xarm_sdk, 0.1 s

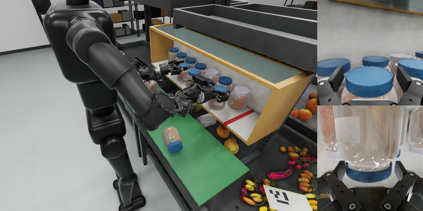R 545 -224 325, 97 19 -14, -19 98 0, 86. L 524 82 327, 93 -32 17, -33 -94 0, 86. Camera -9 -719 769, 31 71 -63, 91 -41 -1
right.set_servo_cartesian([545.0, -223.9, 325.3, -179.0, 82.2, -167.8])
right.set_gripper_position(835)
left.set_servo_cartesian([523.8, 82.1, 326.8, 0.2, -80.2, 160.7])
left.set_gripper_position(840)

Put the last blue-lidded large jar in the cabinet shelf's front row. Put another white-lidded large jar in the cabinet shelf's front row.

right.set_servo_cartesian([512.9, -230.9, 327.0, -177.5, 80.9, -165.9])
right.set_gripper_position(849)
left.set_servo_cartesian([493.3, 93.5, 330.3, -3.2, -81.1, 163.5])
left.set_gripper_position(850)
